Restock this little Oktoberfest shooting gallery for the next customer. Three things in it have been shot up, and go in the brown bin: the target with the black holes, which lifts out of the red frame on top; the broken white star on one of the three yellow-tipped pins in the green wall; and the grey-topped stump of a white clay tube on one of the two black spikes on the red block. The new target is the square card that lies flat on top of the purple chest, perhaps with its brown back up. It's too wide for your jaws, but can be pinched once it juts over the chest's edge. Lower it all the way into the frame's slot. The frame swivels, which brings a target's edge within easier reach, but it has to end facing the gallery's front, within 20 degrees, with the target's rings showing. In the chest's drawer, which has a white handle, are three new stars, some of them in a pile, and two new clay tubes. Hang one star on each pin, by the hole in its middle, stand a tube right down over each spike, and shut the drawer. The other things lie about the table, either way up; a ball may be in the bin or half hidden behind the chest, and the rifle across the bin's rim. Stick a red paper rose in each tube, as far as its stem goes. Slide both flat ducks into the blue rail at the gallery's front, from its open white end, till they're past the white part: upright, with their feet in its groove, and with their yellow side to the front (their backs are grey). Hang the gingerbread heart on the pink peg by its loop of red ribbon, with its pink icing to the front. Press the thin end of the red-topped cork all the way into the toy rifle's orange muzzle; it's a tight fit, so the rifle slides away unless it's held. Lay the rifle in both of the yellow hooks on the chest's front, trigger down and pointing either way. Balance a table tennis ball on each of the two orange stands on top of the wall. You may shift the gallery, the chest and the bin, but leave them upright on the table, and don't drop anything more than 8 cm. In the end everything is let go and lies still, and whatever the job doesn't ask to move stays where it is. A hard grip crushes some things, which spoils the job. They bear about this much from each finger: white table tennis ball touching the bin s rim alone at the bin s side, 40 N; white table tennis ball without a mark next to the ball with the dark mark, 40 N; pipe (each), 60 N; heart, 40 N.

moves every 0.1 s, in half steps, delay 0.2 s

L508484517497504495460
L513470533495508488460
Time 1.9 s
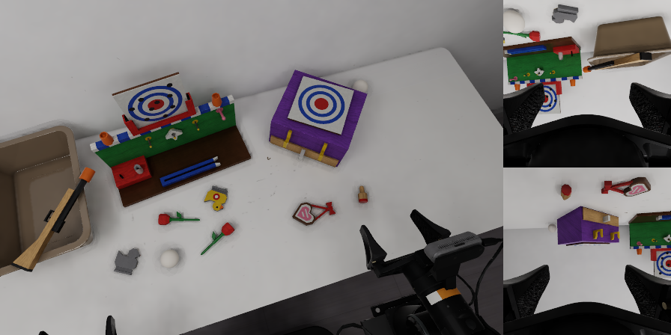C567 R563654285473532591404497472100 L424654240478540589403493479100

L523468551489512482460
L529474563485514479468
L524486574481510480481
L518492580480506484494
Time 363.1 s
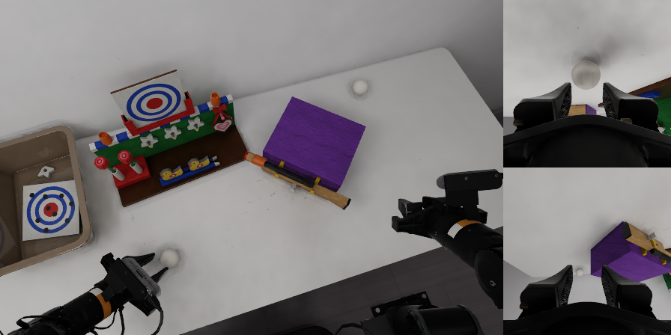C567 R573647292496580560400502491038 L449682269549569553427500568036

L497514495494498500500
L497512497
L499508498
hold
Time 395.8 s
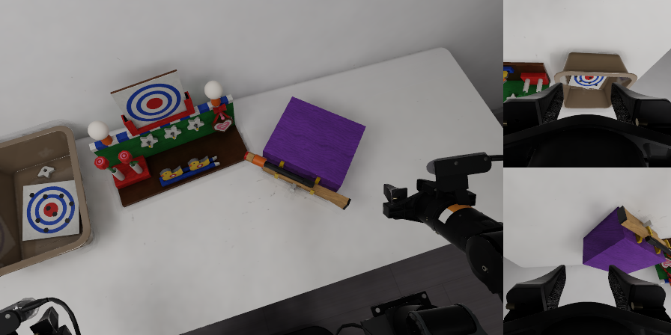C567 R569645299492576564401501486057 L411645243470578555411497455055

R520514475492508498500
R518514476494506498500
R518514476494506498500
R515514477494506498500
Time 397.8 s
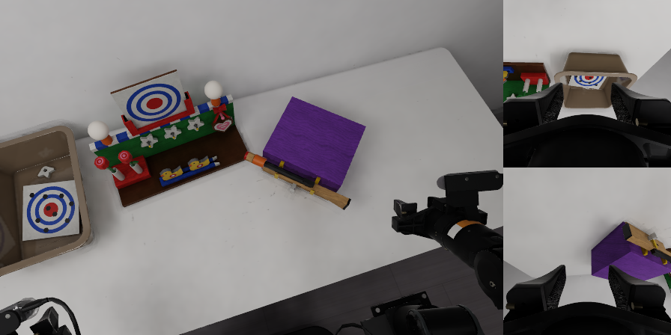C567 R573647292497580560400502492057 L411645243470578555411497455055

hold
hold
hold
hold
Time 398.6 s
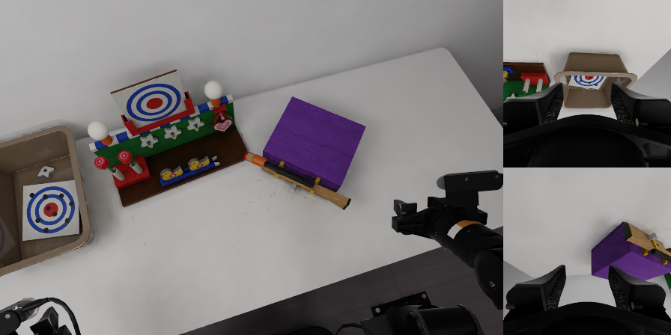C567 R573647292497580560400502492057 L411645243470578555411497455055

done
